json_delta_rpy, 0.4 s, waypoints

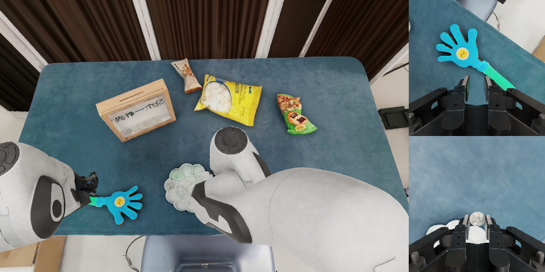R 414 -67 68, 0 0 -100, -84 -54 0, 22. L 350 329 167, 1 0 -100, -52 85 0, 22. Camera 210 -23 892, 39 2 -92, -1 -100 -2

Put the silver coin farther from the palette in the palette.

{"right": {"position": {"x": 8.6, "y": 57.9, "z": -30.0}, "rotation": {"roll": -0.1, "pitch": 0.2, "yaw": -0.1}, "grip": 0.00}, "left": {"position": {"x": 0.0, "y": -1.0, "z": -1.0}, "rotation": {"roll": 0.0, "pitch": 0.0, "yaw": 0.1}}}
